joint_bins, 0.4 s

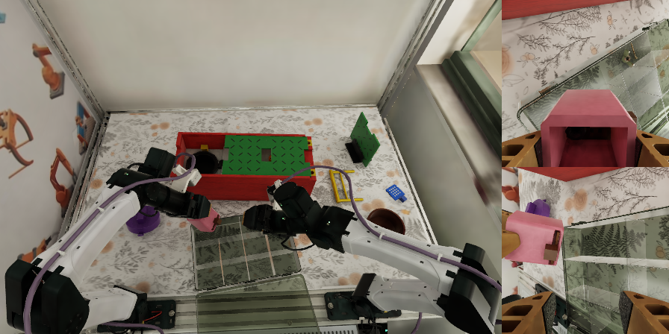R joints 51 69 45 -17 -13 63, 192 -9 153, 28 70 -66, 2 -69 -73, 44. L joints -20 77 61 -57 27 -8, 232 136 146, 7 -54 -84, -29 -82 50, 54. Camera -102 16 879, 54 -3 -84, -5 -100 1

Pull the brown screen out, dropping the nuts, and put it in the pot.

136 139 122 155 126 158 125 128 128 128 128 128 128 35
